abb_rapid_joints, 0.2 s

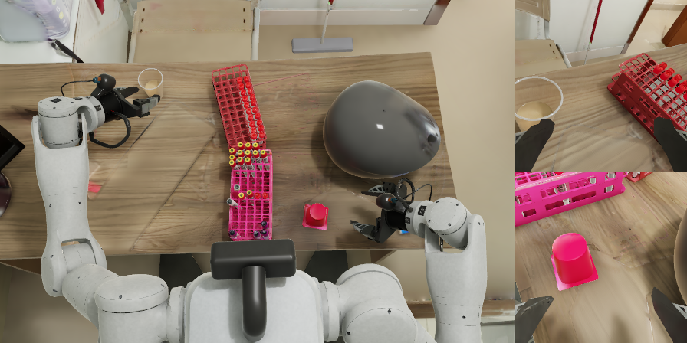R joints -132 -53 131 -127 3 24 79, 261 -266 123, 35 57 -74, 87 -49 4, 82. L joints 64 -51 -87 -80 -21 56 -52, 567 263 176, 58 -57 -58, -49 -81 31, 81. Camera -46 -6 1268, 34 -1 -94, -3 -100 0
T_ROB_R: MoveAbsJ [-131.7,-52.8,131.1,-126.9,3.2,23.7,79.2], vmax, fine, tool0;
T_ROB_R: g_MoveTo 82.2;
T_ROB_L: MoveAbsJ [64.0,-51.5,-87.4,-80.1,-21.5,56.1,-51.8], vmax, fine, tool0;
T_ROB_L: g_MoveTo 81.3;

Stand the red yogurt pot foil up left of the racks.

T_ROB_R: MoveAbsJ [-128.3,-39.8,122.7,-125.8,5.1,23.8,78.7], vmax, fine, tool0;
T_ROB_L: MoveAbsJ [75.4,-49.5,-93.4,-88.4,-45.6,59.5,-43.4], vmax, fine, tool0;
T_ROB_L: g_MoveTo 82.2;
